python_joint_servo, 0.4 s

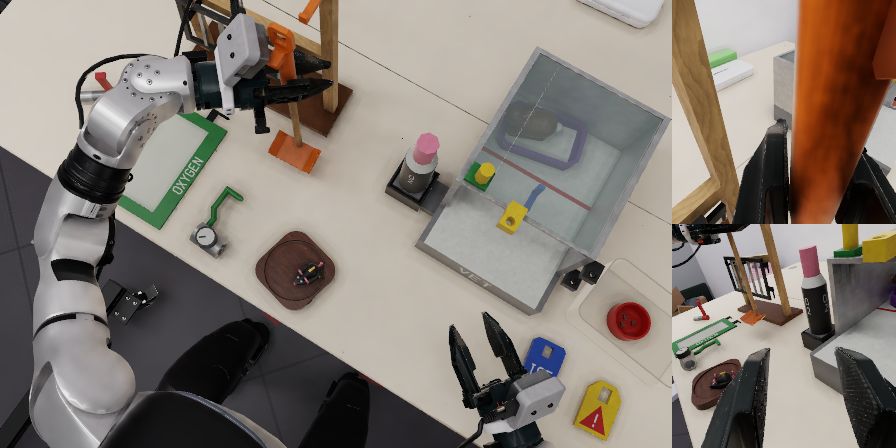R joints 5 -49 -10 -20 60 16 43, 268 -140 142, 62 79 -1, 76 -60 -23, 39. L joints -51 53 -4 12 -47 39 -44, 406 142 231, 66 -73 -15, -74 -67 4, 17. Camera 145 -36 849, 20 12 -97, 52 -85 0
right.servo_j([0.088, -0.859, -0.169, -0.351, 1.042, 0.272, 0.753])
right.gripper.move(0.039)
left.servo_j([-0.889, 0.929, -0.064, 0.203, -0.827, 0.679, -0.770])
left.gripper.move(0.017)

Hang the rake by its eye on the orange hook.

right.servo_j([-0.013, -0.646, -0.055, -0.219, 0.871, 0.028, 0.836])
right.gripper.move(0.040)
left.servo_j([-0.998, 0.935, -0.129, 0.279, -0.829, 0.801, -0.798])
left.gripper.move(0.000)
